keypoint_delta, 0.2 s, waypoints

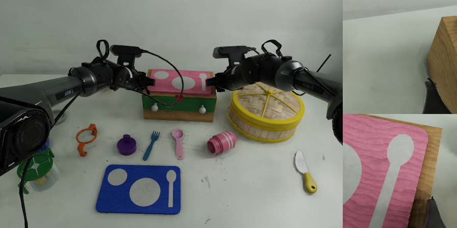R 164 403 585, -14 70 70, 98 1 19, 29. L -104 406 600, 16 62 77, 98 0 -20, 30. Camera 520, 1 67 74, 100 -1 0

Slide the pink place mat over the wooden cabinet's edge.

R500500500496499499504500501 L501498500496498502505498501
